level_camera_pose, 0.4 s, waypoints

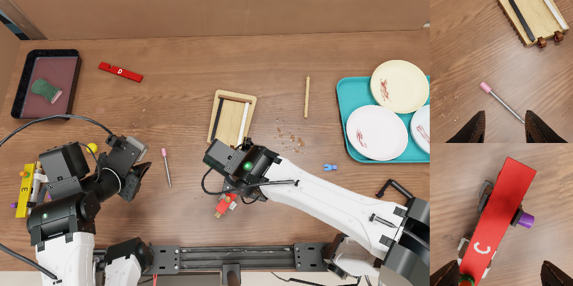R 61 690 119, 2 100 7, 97 0 -23, 60. L -186 594 157, 39 72 57, 82 2 -57, 30. Camera 795, -2 95 32, 100 3 0
R515673280502600507597500477060 L454648289539572557582502443030

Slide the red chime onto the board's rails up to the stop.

R510671278500600502585501447060 L454648289539572558582501443031
